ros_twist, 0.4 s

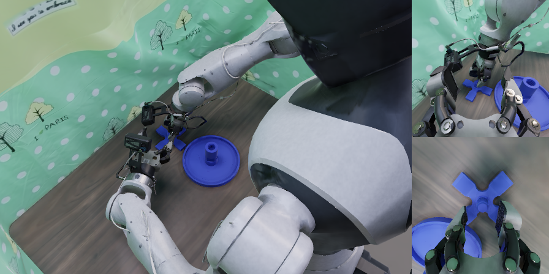R 498 -47 48, 26 23 -94, 67 -74 0, 50. L 437 48 196, 41 -91 5, -91 -41 0, 75. Camera -23 390 1015, 35 -43 -83, -77 -63 0

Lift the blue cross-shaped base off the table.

right_twist: {linear: {x: 0.000, y: 0.003, z: -0.012}, angular: {x: 0.00, y: 0.00, z: 0.00}}
right_gripper: {position: 0.050}
left_twist: {linear: {x: 0.000, y: 0.000, z: 0.000}, angular: {x: 0.00, y: 0.00, z: 0.00}}
left_gripper: {position: 0.075}
